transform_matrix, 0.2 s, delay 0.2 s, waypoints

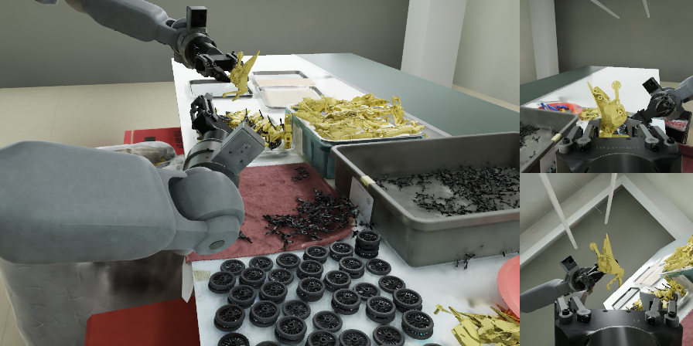R 549 47 222, 24 96 16, 72 -7 -69, 74. L 581 136 257, 28 -95 -15, -96 -28 2, 38. Camera 453 -701 421, 19 90 -39, 98 -20 0
right matrix: 0.649 0.721 0.243 0.549 -0.281 -0.070 0.957 0.047 0.707 -0.689 0.157 0.222; gripper: 0.074
left matrix: 0.061 -0.959 0.278 0.581 -0.142 -0.284 -0.948 0.136 0.988 0.018 -0.154 0.257; gripper: 0.038

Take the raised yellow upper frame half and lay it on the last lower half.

right matrix: 0.711 0.642 0.287 0.561 -0.469 0.129 0.874 0.042 0.524 -0.756 0.393 0.257
left matrix: 0.010 -0.950 0.313 0.575 0.156 -0.307 -0.939 0.105 0.988 0.059 0.145 0.299; gripper: 0.027
